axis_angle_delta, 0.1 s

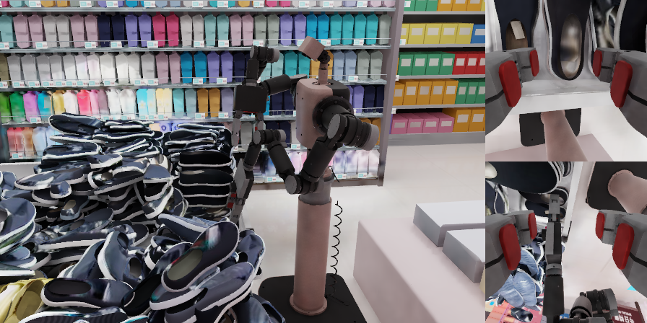R 321 -33 428, 11 31 -95, -98 -14 -16, 92. L 401 71 142, 25 -26 -93, 0 -96 27, 85. Camera 525 1774 1015, -10 -93 -34, -99 10 0

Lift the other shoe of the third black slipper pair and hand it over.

right position: 0.0 0.0 0.0; rotation: 0.47 -0.08 0.88 0.1; gripper: 9.2
left position: 0.0 0.0 0.0; gripper: 8.6
